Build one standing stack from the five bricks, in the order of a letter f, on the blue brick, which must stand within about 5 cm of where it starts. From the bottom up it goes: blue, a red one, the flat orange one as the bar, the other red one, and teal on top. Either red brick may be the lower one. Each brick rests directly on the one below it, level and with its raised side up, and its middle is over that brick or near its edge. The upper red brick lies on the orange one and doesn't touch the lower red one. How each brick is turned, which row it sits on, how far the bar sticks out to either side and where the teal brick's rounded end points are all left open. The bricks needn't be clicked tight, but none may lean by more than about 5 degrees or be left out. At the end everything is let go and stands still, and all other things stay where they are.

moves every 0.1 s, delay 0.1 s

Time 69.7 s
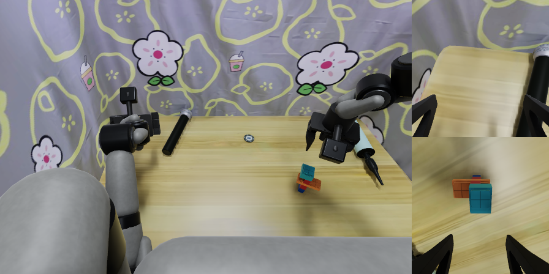C547 R576605336500600499410500543054e612514268 L447611373488555583599500514090e467608258

done
